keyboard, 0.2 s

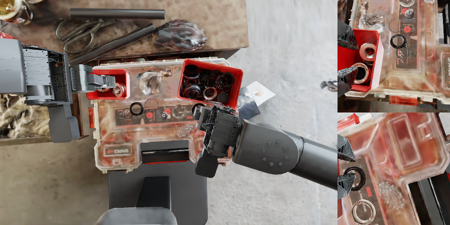R 118 748 -23, 2 99 13, -97 -1 25, 22. L -174 666 55, 24 97 1, -97 24 -10, 31. Camera 769, 0 100 -3, 100 0 0

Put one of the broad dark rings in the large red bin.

R> f2 w1 x22 L> a23 r26 s8 k3 q8 j1
